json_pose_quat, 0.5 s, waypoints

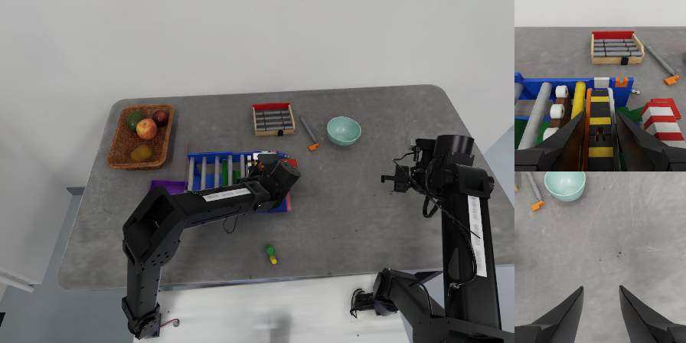R 238 -375 231, 55 -11 -83, -20 -98 0, 36. L 382 -34 134, 87 -2 -50, -2 -100 -1, 30. Camera -134 23 865, 57 -4 -82, -8 -100 -1
{"right": {"position": [0.238, -0.375, 0.231], "rotation": [0.028, 0.951, -0.094, 0.294], "gripper": 0.036}, "left": {"position": [0.382, -0.034, 0.134], "rotation": [0.002, 0.865, -0.013, 0.501], "gripper": 0.030}}

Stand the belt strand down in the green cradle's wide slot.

{"right": {"position": [0.239, -0.375, 0.231], "rotation": [0.029, 0.951, -0.094, 0.293]}, "left": {"position": [0.382, -0.034, 0.133], "gripper": 0.045}}
